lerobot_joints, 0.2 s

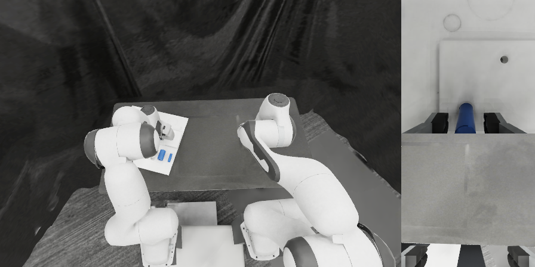R joints 1 -39 0 -158 1 120 46, 334 -243 316, 2 1 -100, -1 -100 -1, 78. L joints 4 26 -3 -134 3 160 63, 510 251 47, 0 -1 -100, -33 -94 1, 34. Camera -95 38 1197, 47 -3 -88, -7 -100 -1
{"right_j1.pos": 0.7, "right_j2.pos": -38.6, "right_j3.pos": 0.2, "right_j4.pos": -157.6, "right_j5.pos": 1.0, "right_j6.pos": 119.9, "right_j7.pos": 45.9, "right_grip.pos": 100, "left_j1.pos": 4.1, "left_j2.pos": 26.2, "left_j3.pos": -3.1, "left_j4.pos": -133.9, "left_j5.pos": 2.7, "left_j6.pos": 159.6, "left_j7.pos": 62.9, "left_grip.pos": 43}

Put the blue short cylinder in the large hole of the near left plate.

{"right_j1.pos": 0.7, "right_j2.pos": -38.6, "right_j3.pos": 0.2, "right_j4.pos": -157.6, "right_j5.pos": 1.0, "right_j6.pos": 119.9, "right_j7.pos": 45.9, "right_grip.pos": 100, "left_j1.pos": 3.7, "left_j2.pos": 27.5, "left_j3.pos": -2.7, "left_j4.pos": -133.4, "left_j5.pos": 3.2, "left_j6.pos": 160.5, "left_j7.pos": 62.4, "left_grip.pos": 44}
